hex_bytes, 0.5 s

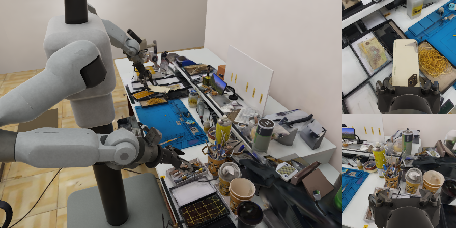R 69 644 636, 67 60 43, 55 -2 -83, 89. L -138 794 1462, 41 90 -13, -32 0 -95, 79. Camera 852, 0 57 82, 100 1 0

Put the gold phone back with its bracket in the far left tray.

8008008008008008000004ED6DF6BE9C37FA444465
